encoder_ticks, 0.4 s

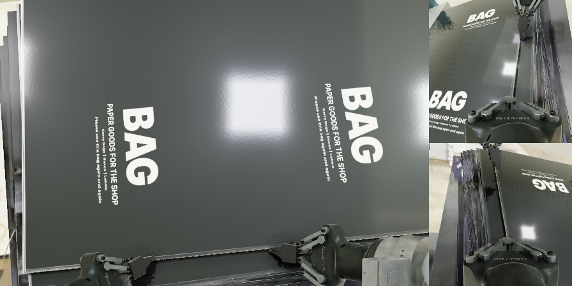R joints -105 42 18 134 -16 -17 -41, 213 -67 9, 30 65 -70, 95 -16 26, 0. L joints 122 -36 -36 -140 12 18 33, 223 114 35, 37 -58 -72, -92 -14 -36, 0. Camera 101 38 935, 30 -4 -95, -14 -99 0
858,2527,2250,3573,1870,1851,1583,0,3441,1642,1644,451,2187,2248,2429,0

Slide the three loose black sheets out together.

861,2525,2255,3582,1875,1842,1578,0,3428,1639,1662,464,2193,2245,2422,0
